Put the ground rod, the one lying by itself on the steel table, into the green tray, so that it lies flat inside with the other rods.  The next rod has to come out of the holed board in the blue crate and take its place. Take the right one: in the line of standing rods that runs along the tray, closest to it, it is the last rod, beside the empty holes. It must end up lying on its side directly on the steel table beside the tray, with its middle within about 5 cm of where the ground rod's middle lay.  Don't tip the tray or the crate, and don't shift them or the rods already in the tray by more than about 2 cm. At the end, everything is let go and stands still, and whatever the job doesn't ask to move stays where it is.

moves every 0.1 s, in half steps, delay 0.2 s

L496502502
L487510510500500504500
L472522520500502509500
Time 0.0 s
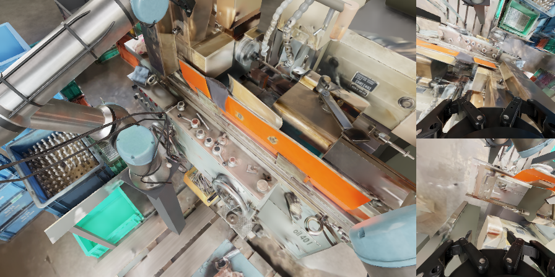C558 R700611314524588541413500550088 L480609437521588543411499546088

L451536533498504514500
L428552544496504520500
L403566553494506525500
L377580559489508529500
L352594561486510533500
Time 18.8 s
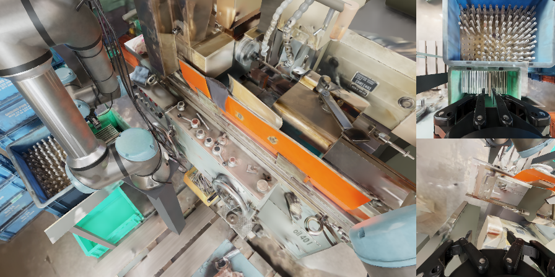C558 R700611314524588541413500550088 L375732411500600500431500573019

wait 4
L497502497
L494506487501502493500
L487514473501504484500
L481522454505506473500
L473528437510506465500
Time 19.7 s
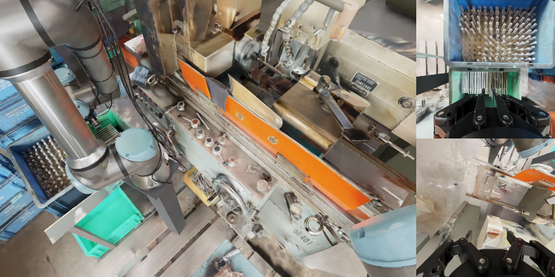C558 R700611314524588541413500550088 L375732409501600500431501573019

L467532423517506459500
L462532412526506455500
L458530405536506455500
L455526402546504457500
L452520401553500462500
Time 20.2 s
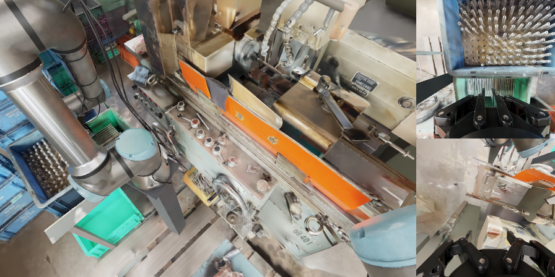C558 R700611314524588541413500550088 L371736400519598506435508575019

L449514404558496469500
L449508409558494478500
L452504419555492486500
L457500430547492492500
L467500447536492497500
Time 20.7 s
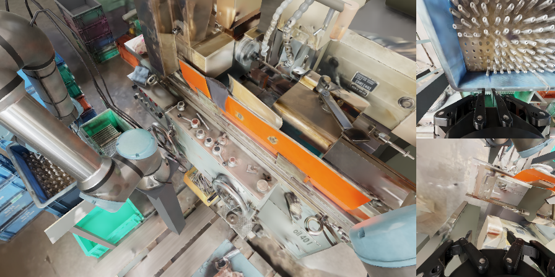C558 R700611314524588541413500550088 L364739385537588530436501577019

L478500466523494498500
L487500482515496500500
L493500490508498498500
L497500497
hold
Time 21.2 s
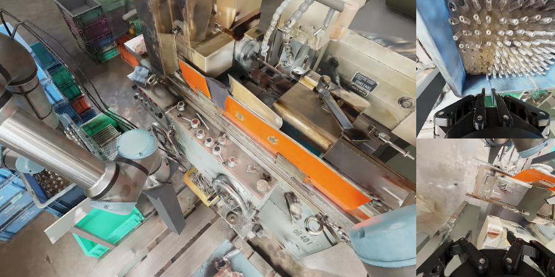C558 R700611314524588541413500550088 L359739378538580547433489573019

hold
hold
hold
hold
L503510503
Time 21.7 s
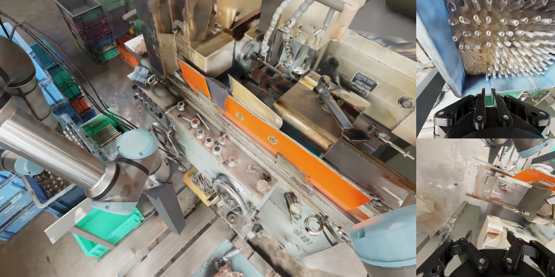C558 R700611314524588541413500550088 L359739377538579548433488573019

L506522508
L508530512
L511538515
L512540516
L513542518
L513542518
L513542518
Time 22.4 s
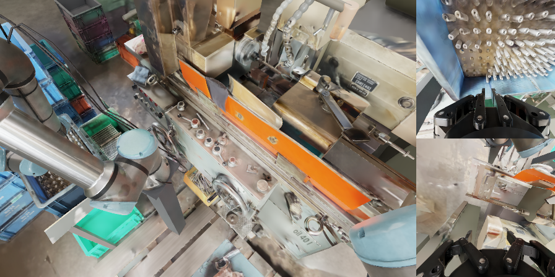C558 R700611314524588541413500550088 L360743379538579548433488573019

L512542516
L510542517
L510544517
L510544517
L510544517
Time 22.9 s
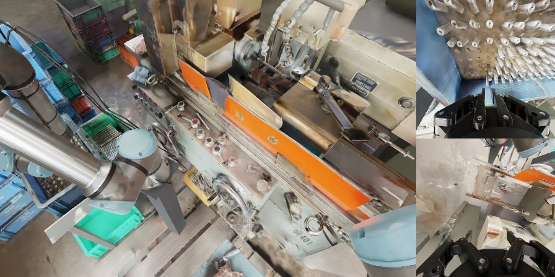C558 R700611314524588541413500550088 L361750382538579548433488573019

L509544516
L509538514
L508534512
L507526510
L504522509
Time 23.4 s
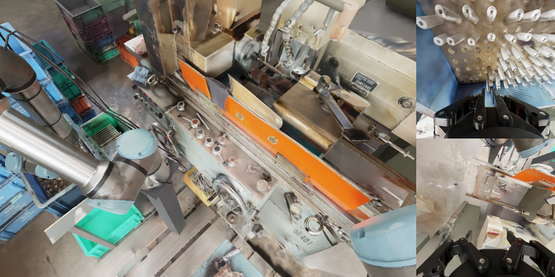C558 R700611314524588541413500550088 L363756384538579548433488573019

L503516507
L503514505
L502510504
L502506504
L501504502501502502481
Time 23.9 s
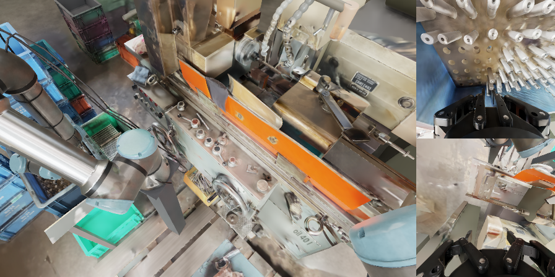C558 R700611314524588541413500550088 L364759385538579548433488573019

L501502502501502502481
L501502502501500502481
hold
L501500502498500501489
L500500500498500501489
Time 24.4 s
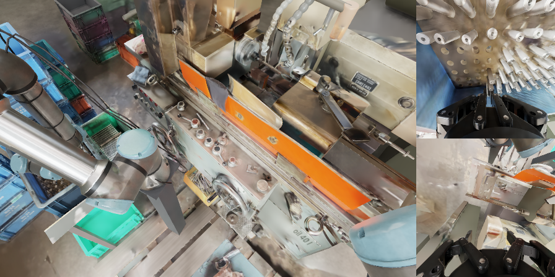C558 R700611314524588541413500550088 L364760385538579548433488573011

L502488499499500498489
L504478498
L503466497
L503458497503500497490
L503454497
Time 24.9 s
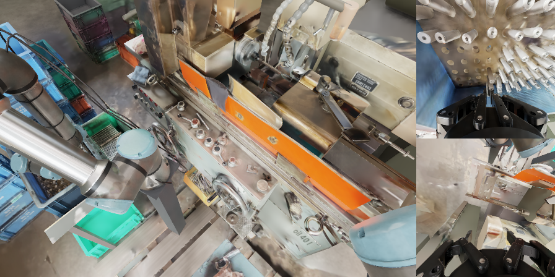C558 R700611314524588541413500550088 L364759385538579548433488573011

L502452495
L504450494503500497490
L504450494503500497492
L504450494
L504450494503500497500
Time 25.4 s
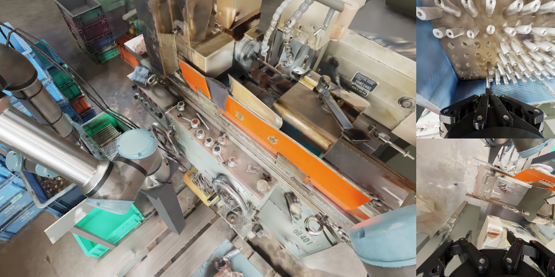C558 R700611314524588541413500550088 L365753385539578548433488573001

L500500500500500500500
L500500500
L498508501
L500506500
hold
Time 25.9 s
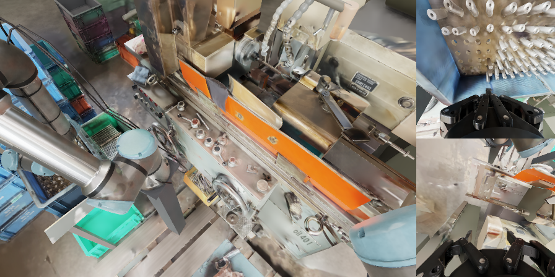C558 R700611314524588541413500550088 L365749384540577549433488573000

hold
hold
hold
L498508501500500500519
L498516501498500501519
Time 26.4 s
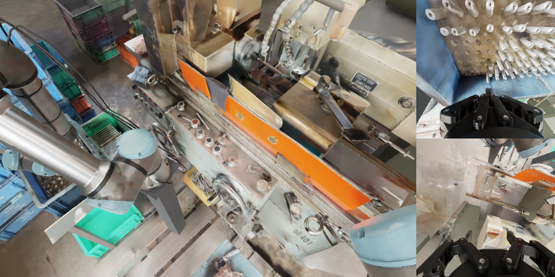C558 R700611314524588541413500550088 L365749384540578549433488573000

L496520502498500501519
L494524501499500503519
L494524501499500503508
L494524501
L494522501497500503500
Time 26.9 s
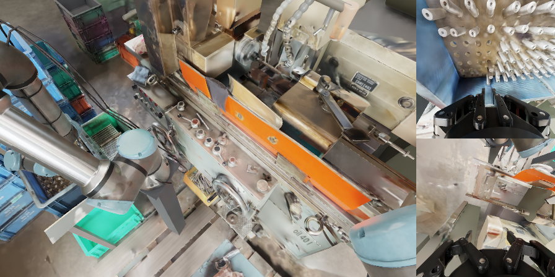C558 R700611314524588541413500550088 L365752384540578548433488573019

L496520500
L496518502
L496518502
L497516503
L497516503
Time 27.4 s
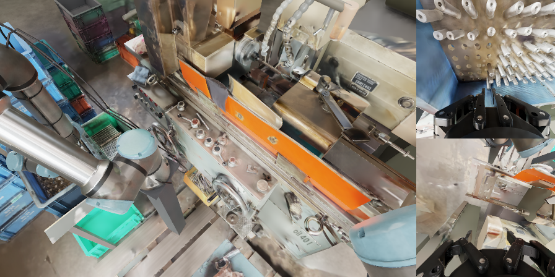C558 R700611314524588541413500550088 L364755384539579548433488574019

L499512503
L498512501
L498510501
L498510501
L499510503
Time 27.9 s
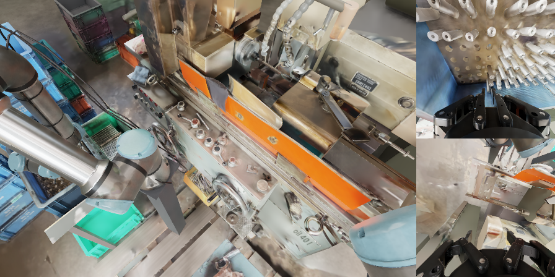C558 R700611314524588541413500550088 L364757385538579547433488574019

L499508503
L499508503
L499506503
L498506501
L498508501
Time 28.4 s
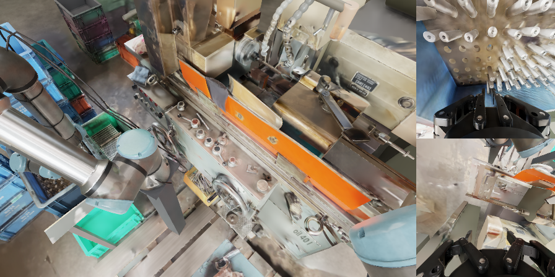C558 R700611314524588541413500550088 L364759385538579547433488574019

L498508501
L498506501
L499506503
L499506503
L499504503
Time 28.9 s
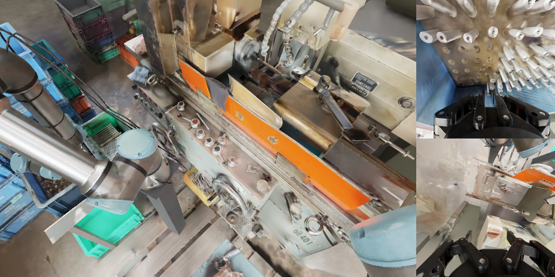C558 R700611314524588541413500550088 L364760385538579547433488574019

L499504503
hold
L498502501500500500481
L498502501500500500481
L498500501500500500481
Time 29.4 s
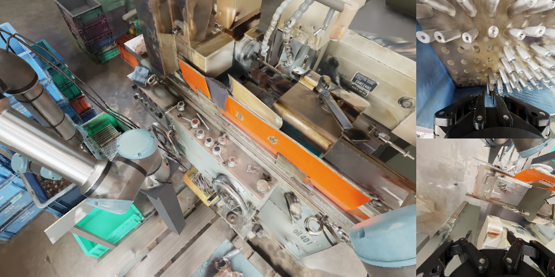C558 R700611314524588541413500550088 L364760385538579547433488574019

hold
L500500500500500500488
L500500500500500500489
L500500500500500500489
hold
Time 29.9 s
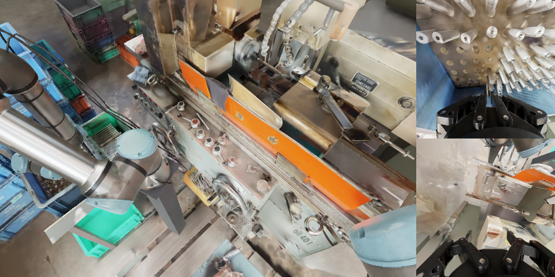C558 R700611314524588541413500550088 L364761385538579547433488574011

L502488499
L501478497501500497490
L503466497
L503458497
L503454497504500498490
L504452494
L504450494505500497490
L504450494
